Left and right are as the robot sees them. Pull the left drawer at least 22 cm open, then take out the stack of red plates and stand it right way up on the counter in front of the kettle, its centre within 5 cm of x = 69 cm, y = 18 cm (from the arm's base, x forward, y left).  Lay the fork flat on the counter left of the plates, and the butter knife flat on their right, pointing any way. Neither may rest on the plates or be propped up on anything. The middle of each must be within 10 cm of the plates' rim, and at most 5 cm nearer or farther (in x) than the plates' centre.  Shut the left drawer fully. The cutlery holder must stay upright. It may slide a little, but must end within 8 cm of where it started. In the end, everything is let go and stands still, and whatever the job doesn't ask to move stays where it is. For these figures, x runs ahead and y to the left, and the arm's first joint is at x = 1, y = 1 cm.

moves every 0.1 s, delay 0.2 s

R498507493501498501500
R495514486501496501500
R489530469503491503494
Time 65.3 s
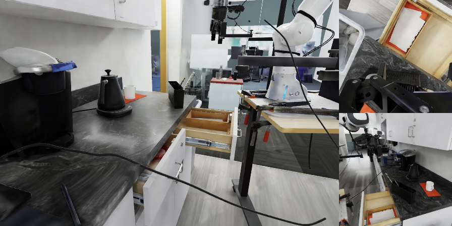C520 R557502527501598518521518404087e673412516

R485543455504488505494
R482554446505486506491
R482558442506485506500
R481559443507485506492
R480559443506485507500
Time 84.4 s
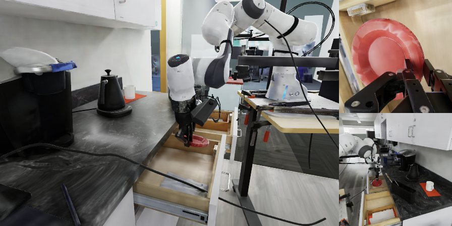C520 R515597425514596523449526418022e574473490

R499502498
R500492504500498500490
R501483510501497500490
R501460524502494500490
R502439538503490500490
R493432550504486500490
R487432558504483499490
R471450560503479498490
R457468558502477498490
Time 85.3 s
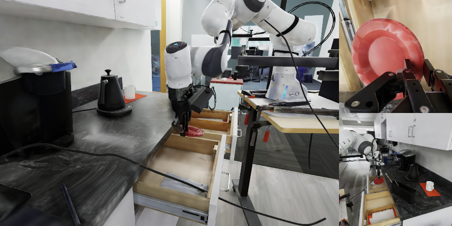C520 R510585431510597523455525414021e574466494

R444483555501475497490
R434492553501474498490
R432499545501475498490
R435506538501477498490
R454519525501483498490
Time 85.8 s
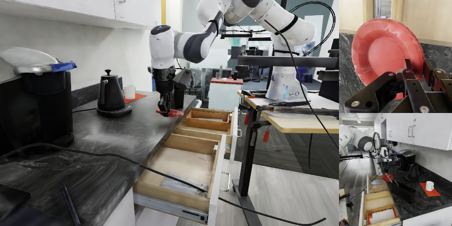C520 R490574451503597525479525405021e574462502

R470529515502489498490
R485533507502493498490
R492532502503495499490
R495524500503497499490
R497521502502497499490
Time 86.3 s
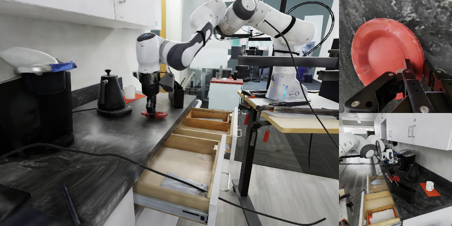C520 R476581459501597524494524403022e571473502

R498519502
R499517503
R499516503
R500515503
R500513503500497499526
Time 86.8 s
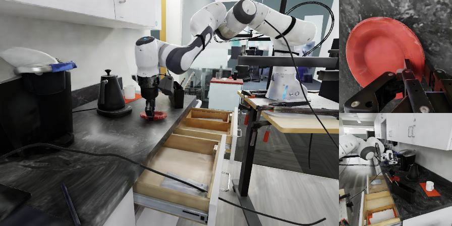C520 R475583458500597526495526404022e570477499

R500511503500497499526
R500511503500497499526
R499508503500498499518
R497504503501498500509
R497501503
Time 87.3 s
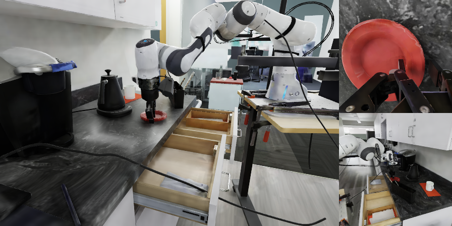C520 R476585458501597526496526403044e570478499

R498500503
R498500502
R498500502
R499501502
hold
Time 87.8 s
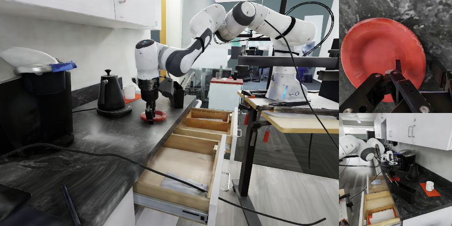C520 R475586458501597526496526403048e570479499

hold
hold
hold
hold
hold
